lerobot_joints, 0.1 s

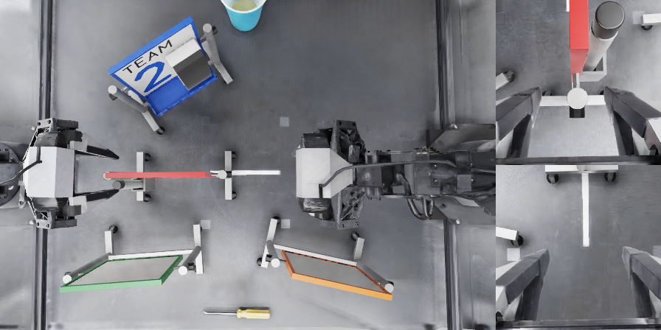R joints 1 -15 38 -4 33 3, 0 -89 166, 0 55 -84, 100 2 1, 56. L joints -2 -44 56 1 43 -2, -1 212 175, 0 -57 -82, -100 -1 0, 47. Camera -7 -9 722, 4 0 -100, 0 -100 0
{"right_j1.pos": 1.0, "right_j2.pos": -14.9, "right_j3.pos": 38.0, "right_j4.pos": -3.6, "right_j5.pos": 33.3, "right_j6.pos": 2.6, "right_grip.pos": 98, "left_j1.pos": -1.7, "left_j2.pos": -43.6, "left_j3.pos": 55.9, "left_j4.pos": 1.4, "left_j5.pos": 42.5, "left_j6.pos": -1.8, "left_grip.pos": 83}

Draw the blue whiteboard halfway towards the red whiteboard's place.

{"right_j1.pos": 1.0, "right_j2.pos": -14.9, "right_j3.pos": 38.0, "right_j4.pos": -3.6, "right_j5.pos": 33.3, "right_j6.pos": 2.6, "right_grip.pos": 100, "left_j1.pos": -2.0, "left_j2.pos": -43.7, "left_j3.pos": 55.9, "left_j4.pos": 1.5, "left_j5.pos": 42.8, "left_j6.pos": -1.8, "left_grip.pos": 87}
